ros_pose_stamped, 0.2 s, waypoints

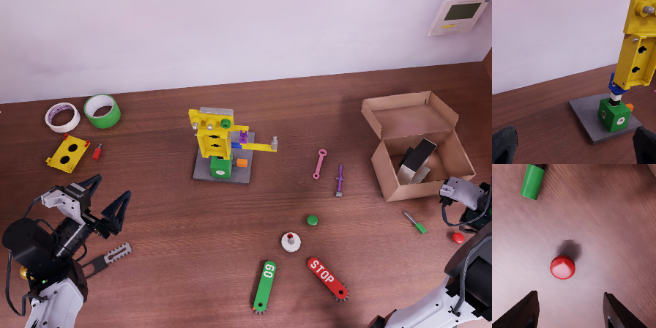R 238 -513 89, 2 0 -100, 76 -65 1, 44. L 344 261 216, 82 -57 -8, -57 -82 7, 76. Camera -1 1 919, 47 -3 -88, -9 -100 -2
right_pose: {position: {x: 0.2377, y: -0.5129, z: 0.0890}, orientation: {x: 0.908, y: 0.420, z: 0.007, w: 0.003}}
right_gripper: {position: 0.0435}
left_pose: {position: {x: 0.3436, y: 0.2607, z: 0.2162}, orientation: {x: 0.707, y: -0.197, z: 0.640, w: 0.227}}
left_gripper: {position: 0.0759}

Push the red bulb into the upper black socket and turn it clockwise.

right_pose: {position: {x: 0.2219, y: -0.5185, z: 0.0810}, orientation: {x: 0.911, y: 0.412, z: 0.000, w: -0.005}}
right_gripper: {position: 0.0437}
left_pose: {position: {x: 0.3435, y: 0.2607, z: 0.2160}, orientation: {x: 0.707, y: -0.197, z: 0.640, w: 0.227}}
left_gripper: {position: 0.0767}
